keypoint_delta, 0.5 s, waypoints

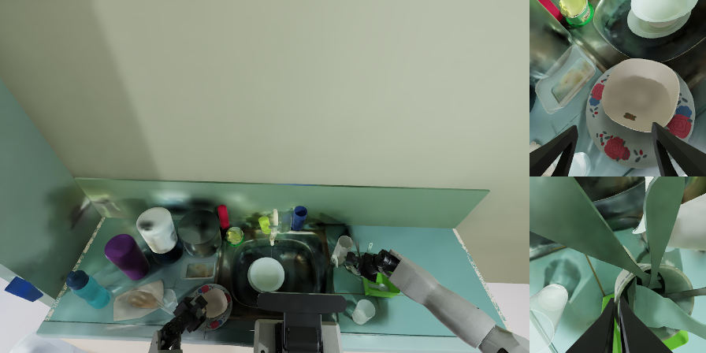R 424 1110 514, -19 95 26, 38 -17 91, 5. L -265 1157 380, 26 69 67, 71 34 -62, 71. Camera 1305, 1 71 70, 100 -1 0

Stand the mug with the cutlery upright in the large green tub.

R557514518522501513530503495 L421479490516491505480513495
